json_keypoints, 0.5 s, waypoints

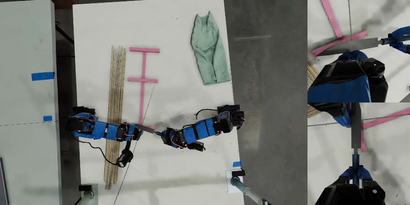R -69 -31 81, -7 29 -95, 93 -33 -17, 15. L -59 66 80, -8 -39 -92, -33 -86 40, 3. Camera 27 24 809, 6 -1 -100, -2 -100 1
{"right": {"points": [-60.9, -66.5, 195.3, -85.2, -25.7, 83.8, -53.1, -37.2, 77.9]}, "left": {"points": [-49.2, 113.2, 190.2, -62.7, 56.3, 84.8, -55.2, 75.6, 75.8]}}

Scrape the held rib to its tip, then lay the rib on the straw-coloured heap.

{"right": {"points": [-2.2, -88.4, 194.4, -13.0, -52.4, 80.0, 5.5, -59.8, 77.7]}, "left": {"points": [-45.9, 112.7, 190.0, -58.8, 57.4, 83.8, -52.2, 74.5, 76.0]}}
